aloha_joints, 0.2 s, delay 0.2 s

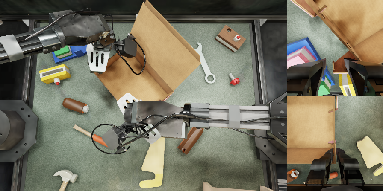R joints -4 29 -10 -2 71 -41, 38 11 71, 1 0 -100, -76 -65 -1, 5. L joints 33 20 6 10 75 30, 244 172 69, 1 24 -97, -100 -1 -1, 32. Camera -1 2 712, 18 1 -98, 1 -100 0
[0.572, 0.355, 0.111, 0.168, 1.311, 0.532, 0.55, -0.073, 0.512, -0.166, -0.041, 1.232, -0.722, 0.09]

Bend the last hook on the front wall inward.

[0.602, 0.312, 0.025, 0.169, 1.436, 0.570, 0.79, -0.073, 0.512, -0.166, -0.041, 1.232, -0.721, 0.01]
